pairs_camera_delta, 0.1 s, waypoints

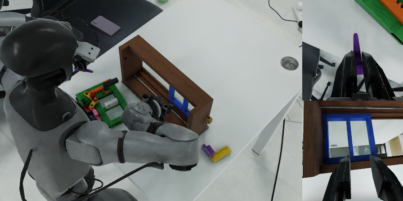R 41 9 1056, 46 -18 87, -76 -59 28, 28. L -227 -109 1260, 25 56 79, -34 81 -47, 11. Camera 1054, 0 -55 -84

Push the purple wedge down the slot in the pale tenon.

R: position x=-28 y=+11 z=-8 rotation rx=-4.6 ry=-11.7 rz=-1.2 grip=+1 | L: position x=+7 y=-3 z=-18 rotation rx=+4.4 ry=+9.3 rz=+7.6 grip=-11
